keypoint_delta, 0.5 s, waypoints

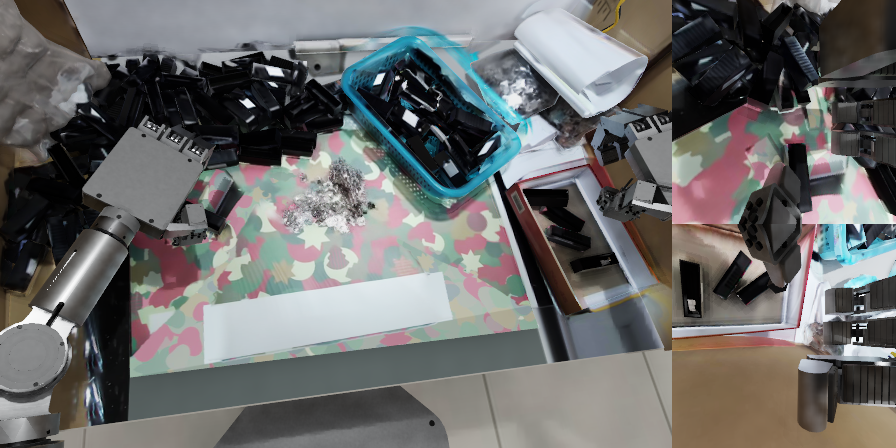R 484 509 301, 9 98 20, -25 22 -94, 34, tips -59 -69 135, -66 -109 132, -42 -126 131, -6 -90 64. L -153 593 262, -6 100 -4, -11 3 99, 47, tips -58 82 129, -65 135 125, -42 160 129, -11 105 34. Camera 655, 12 92 36, 99 -13 0

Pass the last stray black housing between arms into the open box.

R500503499503498505501500497t500500500i500501499m500501499r500500500 L501540504501500504499500495t500500500i500500500m500500500r500500500
